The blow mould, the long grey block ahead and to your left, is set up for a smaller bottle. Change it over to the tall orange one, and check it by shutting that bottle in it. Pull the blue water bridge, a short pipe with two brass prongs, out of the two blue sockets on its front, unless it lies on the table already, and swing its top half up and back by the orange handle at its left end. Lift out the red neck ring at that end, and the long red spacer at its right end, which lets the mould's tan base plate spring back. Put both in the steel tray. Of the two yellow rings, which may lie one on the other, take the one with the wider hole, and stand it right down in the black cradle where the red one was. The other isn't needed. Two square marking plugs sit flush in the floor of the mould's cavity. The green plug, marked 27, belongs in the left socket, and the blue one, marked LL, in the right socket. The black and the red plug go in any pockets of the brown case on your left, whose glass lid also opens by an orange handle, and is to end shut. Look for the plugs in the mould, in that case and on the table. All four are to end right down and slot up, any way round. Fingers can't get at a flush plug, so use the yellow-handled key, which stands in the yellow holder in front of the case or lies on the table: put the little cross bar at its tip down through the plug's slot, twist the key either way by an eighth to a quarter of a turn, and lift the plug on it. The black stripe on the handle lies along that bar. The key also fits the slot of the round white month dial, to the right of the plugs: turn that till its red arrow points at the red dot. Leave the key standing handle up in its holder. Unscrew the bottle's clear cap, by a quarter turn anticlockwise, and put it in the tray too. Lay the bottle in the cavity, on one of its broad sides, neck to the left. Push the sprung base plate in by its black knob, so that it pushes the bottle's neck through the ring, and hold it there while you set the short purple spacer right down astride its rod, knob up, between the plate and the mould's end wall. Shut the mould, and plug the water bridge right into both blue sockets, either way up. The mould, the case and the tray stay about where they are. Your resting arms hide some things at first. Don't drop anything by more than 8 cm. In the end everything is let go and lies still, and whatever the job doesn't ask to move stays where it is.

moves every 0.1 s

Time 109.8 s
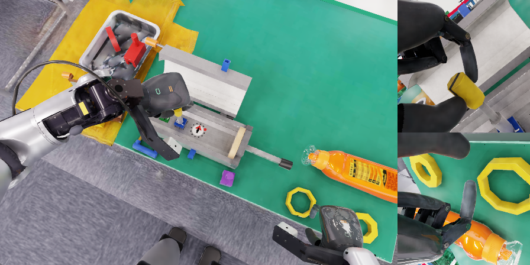C574 R574676241500600500528500596026e590632153 L485657311507598516409513461016e401620273

L500503500
L500504500
L500504499
L500504499
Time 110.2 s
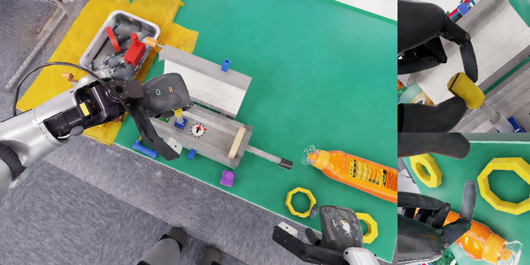C574 R574676241500600500528500596026e590632153 L485658311507598516409513461016e401620272

L501504500
L501504499
L500503499
L500504499
